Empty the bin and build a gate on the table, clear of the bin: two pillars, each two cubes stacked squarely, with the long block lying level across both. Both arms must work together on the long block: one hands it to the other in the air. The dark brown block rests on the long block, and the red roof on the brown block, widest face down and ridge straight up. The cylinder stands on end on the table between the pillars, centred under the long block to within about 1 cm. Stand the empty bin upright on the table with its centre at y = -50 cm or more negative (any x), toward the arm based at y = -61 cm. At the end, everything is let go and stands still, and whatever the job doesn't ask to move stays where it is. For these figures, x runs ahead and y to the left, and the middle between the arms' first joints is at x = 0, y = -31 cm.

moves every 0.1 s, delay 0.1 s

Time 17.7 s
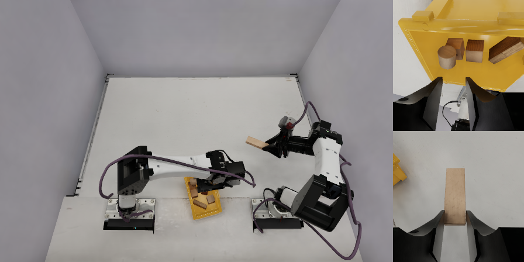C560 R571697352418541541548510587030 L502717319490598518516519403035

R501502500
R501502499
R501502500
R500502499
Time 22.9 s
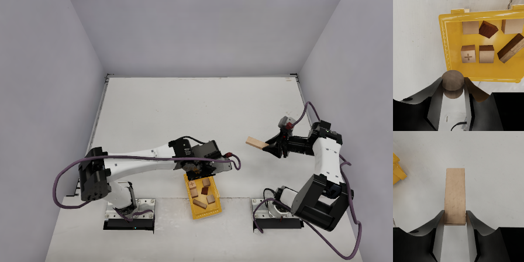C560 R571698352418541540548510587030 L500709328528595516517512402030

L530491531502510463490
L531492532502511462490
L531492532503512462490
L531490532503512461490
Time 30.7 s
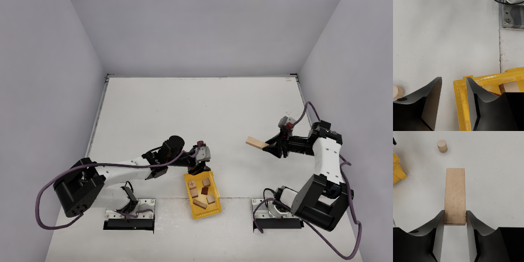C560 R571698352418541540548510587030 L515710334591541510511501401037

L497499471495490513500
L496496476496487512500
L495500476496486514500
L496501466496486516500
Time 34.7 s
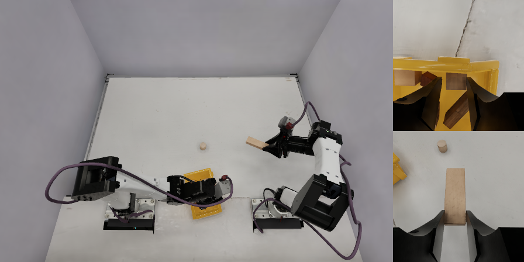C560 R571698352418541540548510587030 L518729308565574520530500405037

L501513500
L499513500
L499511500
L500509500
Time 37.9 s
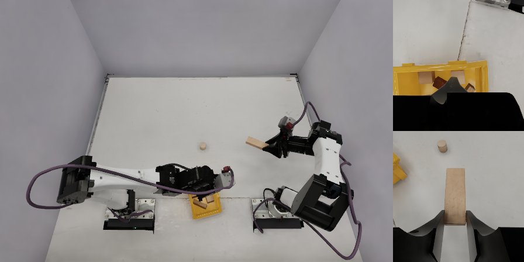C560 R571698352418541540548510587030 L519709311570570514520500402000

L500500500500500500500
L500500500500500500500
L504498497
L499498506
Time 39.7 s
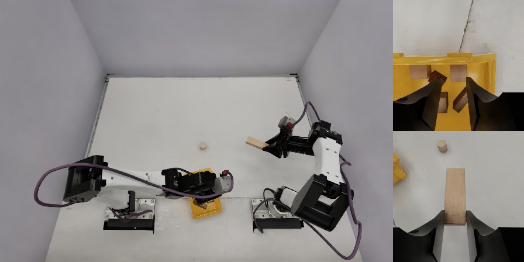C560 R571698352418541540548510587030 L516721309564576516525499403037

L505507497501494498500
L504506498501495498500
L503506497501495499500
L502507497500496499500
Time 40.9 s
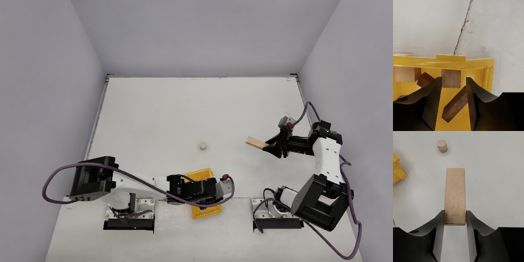C560 R571698352418541540548510587030 L517726306563575520531499405037

hold
hold
hold
hold
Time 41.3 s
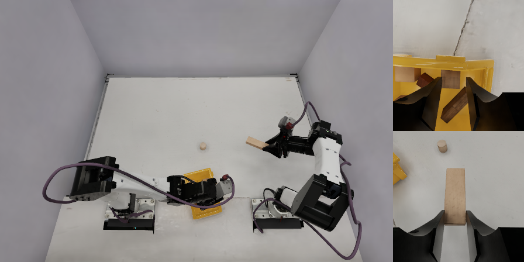C560 R571698352418541540548510587030 L518726307563575521533499405037

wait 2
L499501501
L499502503499501502500
L499503503
L499504504499502503500
L500504502499502502500
L501504502
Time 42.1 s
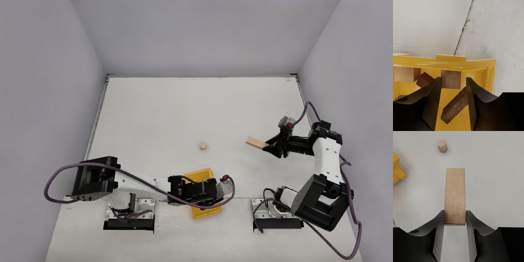C560 R571698352418541540548510587030 L517728307562576522533500406037

L501506501
L502507501
L501506501
L501507501
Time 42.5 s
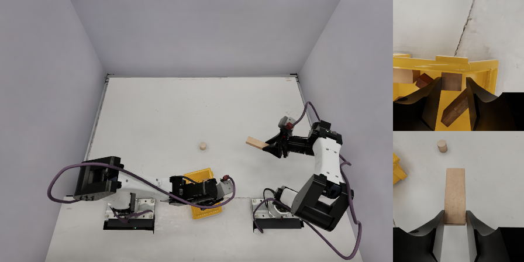C560 R571698352418541540548510587030 L517730307561576522533500406037

L501507501
L501508501
L501508501
L501506501
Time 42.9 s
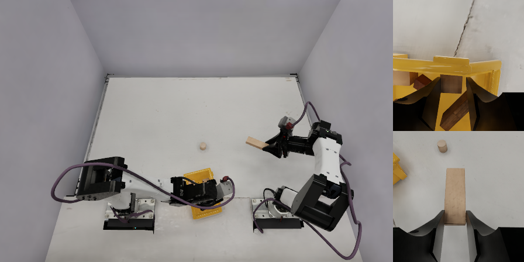C560 R571698352418541540548510587030 L517732307561576522533500406037

L502503501
L502501501
hold
hold
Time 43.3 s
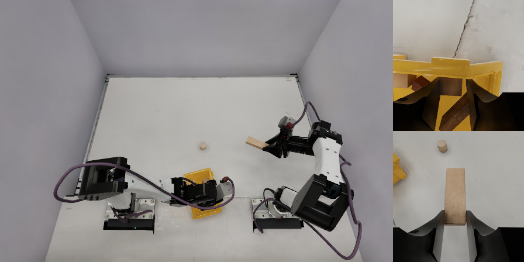C560 R571698352418541540548510587030 L518733307561576522533500406037

hold
hold
hold
hold
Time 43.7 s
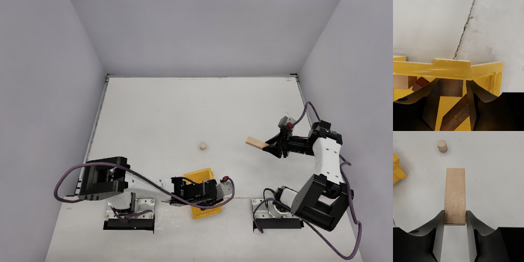C560 R571698352418541540548510587030 L518733307562576521532500405037

hold
hold
hold
hold
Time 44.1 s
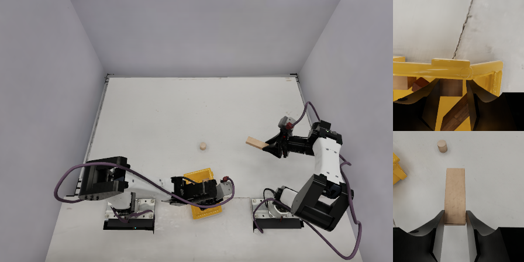C560 R571698352418541540548510587030 L518733307562576519531499405037

hold
L499500501500499500463
L500500500500500500463
L499500500500500500471
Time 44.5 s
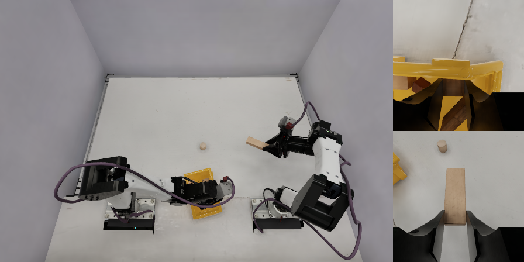C560 R571698352418541540548510587030 L518733307562576519531499405030

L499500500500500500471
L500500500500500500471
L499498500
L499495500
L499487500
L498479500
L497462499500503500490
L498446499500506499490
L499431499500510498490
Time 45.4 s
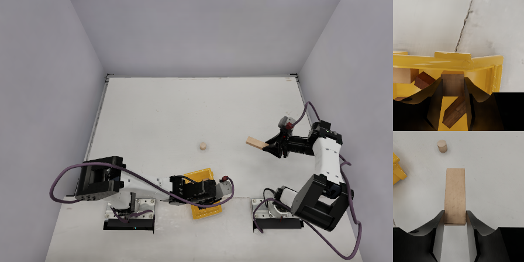C560 R571698352418541540548510587030 L516730307560577519530500405030

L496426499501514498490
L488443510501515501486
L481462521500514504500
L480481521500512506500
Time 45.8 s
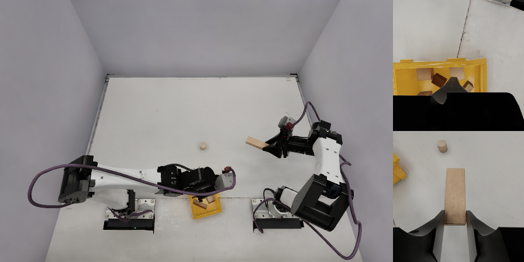C560 R571698352418541540548510587030 L518709310567573515522499402000

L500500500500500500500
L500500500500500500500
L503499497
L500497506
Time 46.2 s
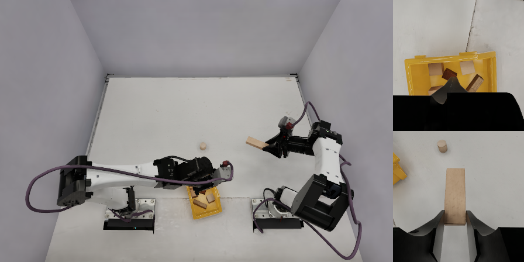C560 R571698352418541540548510587030 L515708314565575513519500402000

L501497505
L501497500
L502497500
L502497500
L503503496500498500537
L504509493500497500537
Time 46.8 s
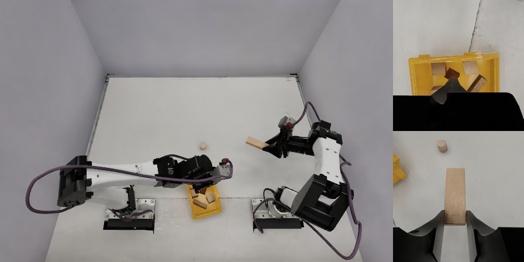C560 R571698352418541540548510587030 L515708315565575514521500402003

L506522487499493500531
L506531484499490501500
L505529487499490501500
L506524491500489499500
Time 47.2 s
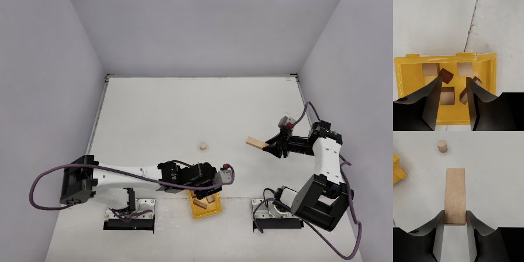C560 R571698352418541540548510587030 L515715311562577515524499403037

L508516495500489497500
L508514495501489497500
L507514495500491498500
L505512496501492498500
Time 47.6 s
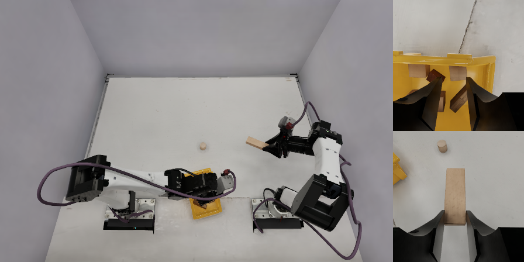C560 R571698352418541540548510587030 L517721309561577519531499405037

L503509498501493498500
L503507498501494498500
L503507498501495499500
L502508497501495499500
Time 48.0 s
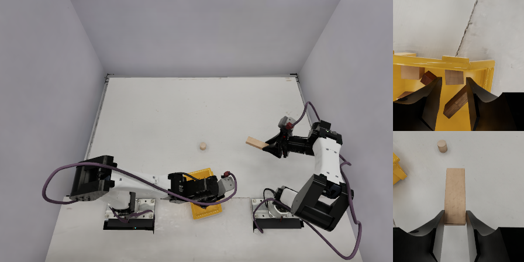C560 R571698352418541540548510587030 L518724308560577522535499407037

L501510496501495500500
L500508497501496500500
L500506499501496500500
L500503500501497499500
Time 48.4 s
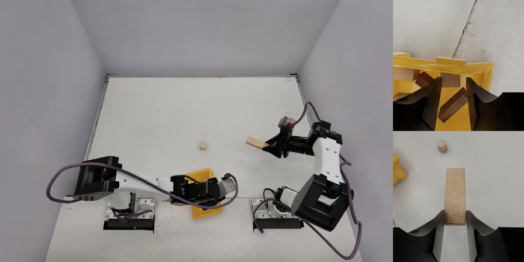C560 R571698352418541540548510587030 L519726307559577523538499407037

L499502500
L499502500
L499502500
hold
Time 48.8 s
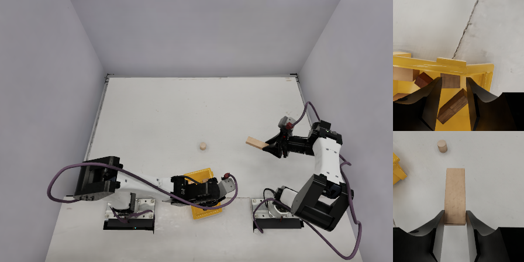C560 R571698352418541540548510587030 L519727307560577524539499408037

hold
hold
hold
hold
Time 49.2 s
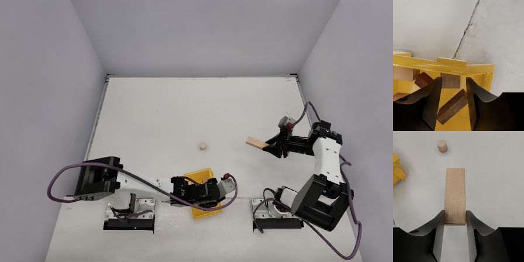C560 R571698352418541540548510587030 L519727307560576525540499408037

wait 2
L499501501
L499502502
L499505502
L500508503500500501500
L500511502
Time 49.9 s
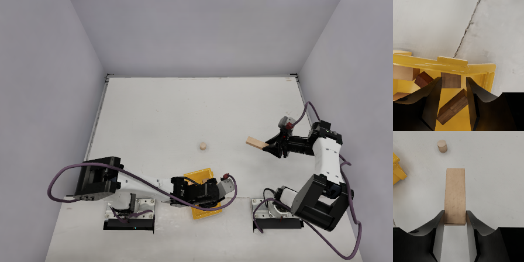C560 R571698352418541540548510587030 L518728307559576526540499408037

L501512502
L501509502
L502508502
L503506502
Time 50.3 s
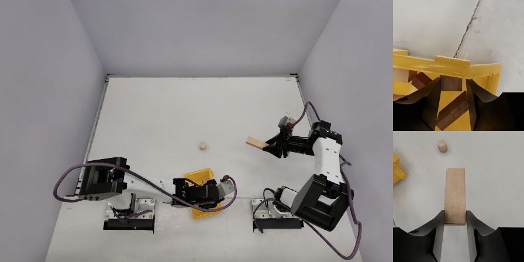C560 R571698352418541540548510587030 L518732307558577526540500408037

L503506501
L502504502
L502504502
L503503502
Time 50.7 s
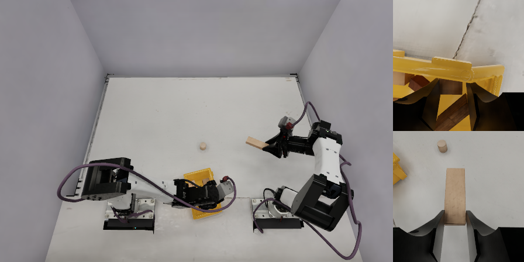C560 R571698352418541540548510587030 L518734307558577526540500408037

L502502501
L502501501
L501499502
L501499502
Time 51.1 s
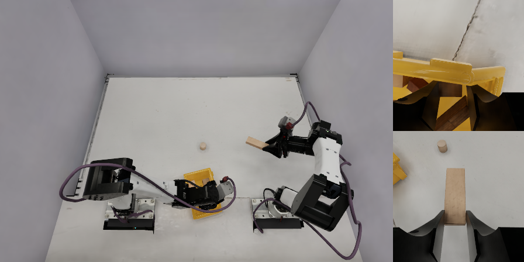C560 R571698352418541540548510587030 L518735307559577526540500408037

L501499502
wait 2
L501499501499500500463
L501499501499500500463
L500499501499500500471
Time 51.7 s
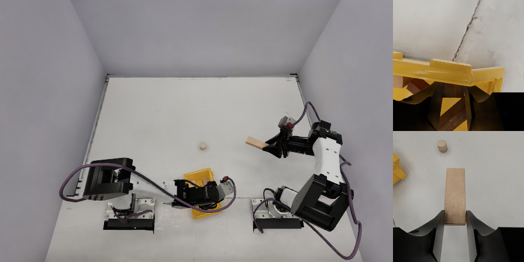C560 R571698352418541540548510587030 L518735307559577526540500409030

L501499500499500500471
L501499499499501500471
hold
hold
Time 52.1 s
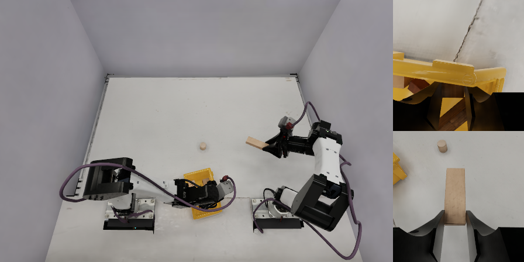C560 R571698352418541540548510587030 L518735307559577526541499409030

L500498499
L500497499
L499493498
L499490497
L498486498
L498482497
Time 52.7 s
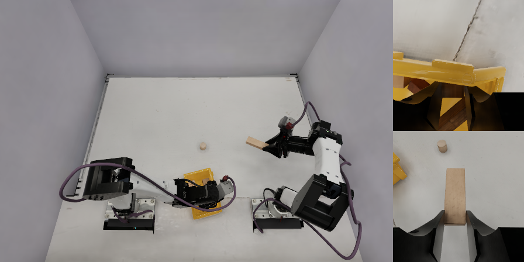C560 R571698352418541540548510587030 L518735307558577525540499408030

L499480498
L501481498
L501486498
L501490498
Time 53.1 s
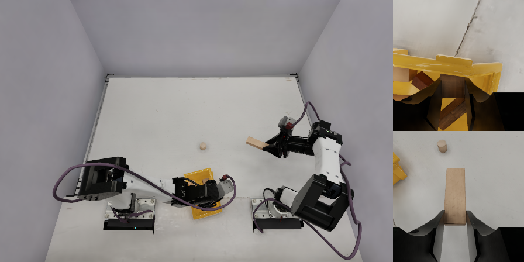C560 R571698352418541540548510587030 L517732307558578525540499408030

L501492498
L502492499
L503491498
L503491498
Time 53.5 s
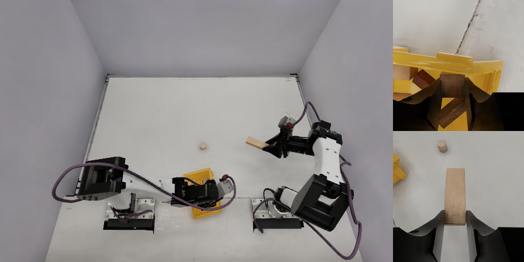C560 R571698352418541540548510587030 L517732307557578525540500408030

L503491499
L503493500
L501497500
L500500500
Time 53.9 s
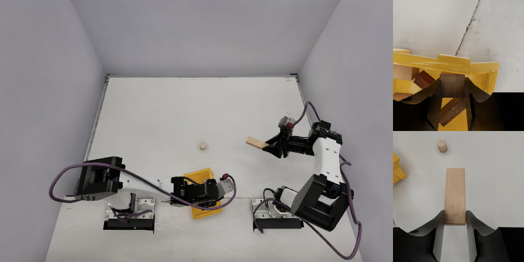C560 R571698352418541540548510587030 L518729307559577525540499408030

L499502500
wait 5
L498498500
L497494500
L495485499501500500490
L494476499501501499490
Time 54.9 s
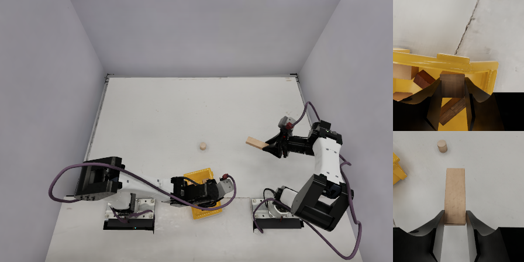C560 R571698352418541540548510587030 L517729307558577524540499408030

L495461499501505499490
L495452501501509499490
L493451507501513500490
L489456511501517502490
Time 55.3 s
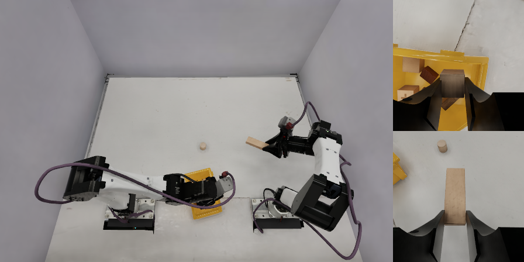C560 R571698352418541540548510587030 L517717306563575523536498407030

L484474525501516504490
L482489533501515506490
L483499533501514505490
L485503534500514504490
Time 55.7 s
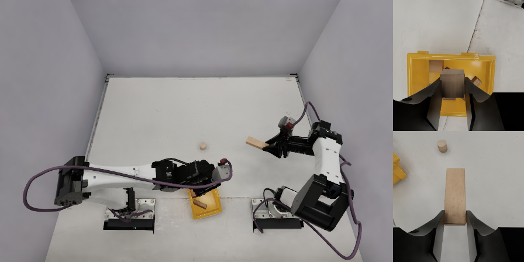C560 R571698352418541540548510587030 L514707316564574519529500404030

L489502534500515502490
L492501536500515500490
L493504537500514499490
L494509536499515500490
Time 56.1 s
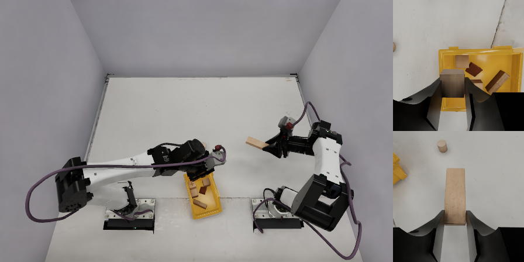C560 R571698352418541540548510587030 L509707329563576517524502403030

L494512536499515500490
L495512537499515499490
L496512537499515498490
L496512536499514498490
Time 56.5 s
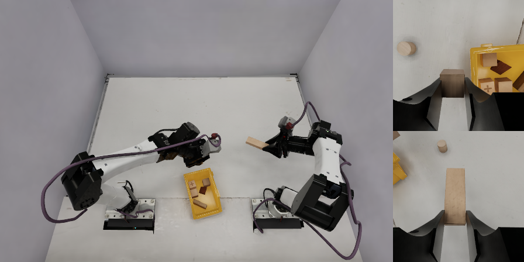C560 R571698352418541540548510587030 L505711343562577513518502402030

L496515535499514497490
L496517534499514497490
L495519533499514497490
L496522532499513497490
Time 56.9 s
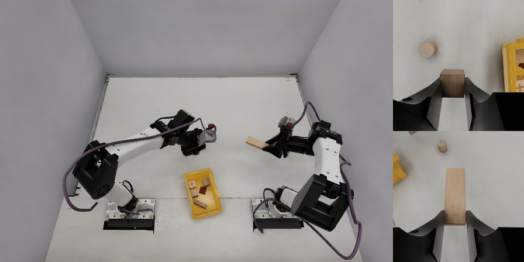C560 R571698352418541540548510587030 L502716356562578509512503401030

L497522528499512496490
L498521523498511496490
L501514514498509496490
L504512509499508495490
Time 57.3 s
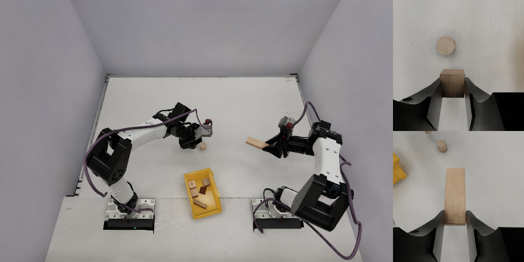C560 R571698352418541540548510587030 L499723366561579505506502400030

L506512505499507495490
L506514504498506495490
L504516504498504495490
L504513504498503495490
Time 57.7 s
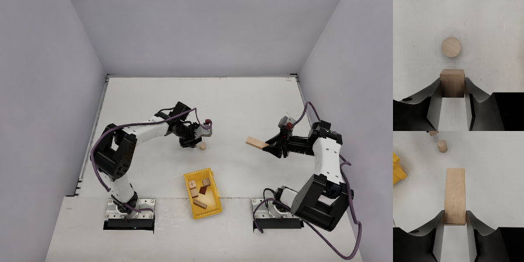C560 R571698352418541540548510587030 L499726368562579504502503400030

L504509503498503495490
L503510500497504495490
L502513499497504496490
L502514499497503496490
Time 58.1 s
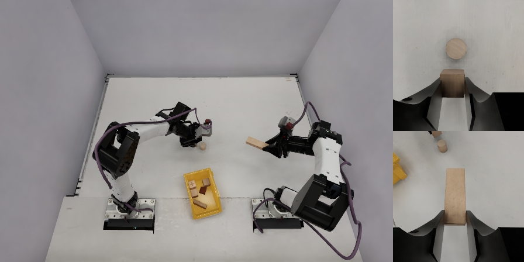C560 R571698352418541540548510587030 L499728370562578504502504400030

L503513499497503496490
L502511497497503496490
L501509496496503496490
L500508495496503496490
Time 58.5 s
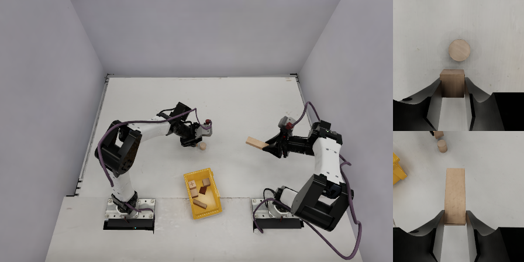C560 R571698352418541540548510587030 L500730371563578505502505400030

L500508494496503497490
L500508494496503497490
L500508493496503497490
L500505494497502498490
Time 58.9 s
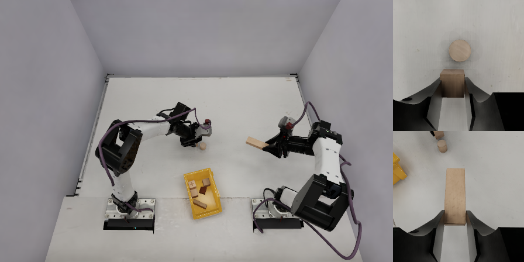C560 R571698352418541540548510587030 L500731371564577503501504400030

L501502496
L502499499
hold
hold
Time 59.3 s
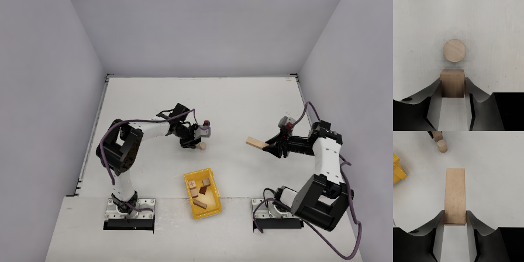C560 R571698352418541540548510587030 L500732370565576500499501400030

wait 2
L502501499
L503502498500500502490
L505503498500500503490
L505505499500500505490
L505506499500500504490
L503505502501499504490
L500503504502498503490
